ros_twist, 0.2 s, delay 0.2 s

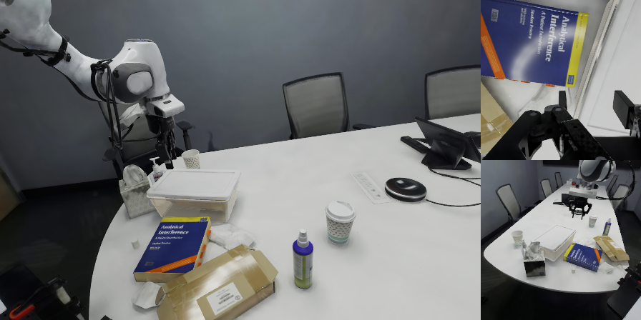R 595 72 298, 3 7 -100, 81 58 7, 52. Camera 130 -528 648, 72 52 -46, 53 -84 -11

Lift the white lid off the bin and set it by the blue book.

twist: {linear: {x: 0.051, y: 0.019, z: -0.030}, angular: {x: -0.03, y: 0.04, z: -0.18}}
gripper: {position: 0.052}
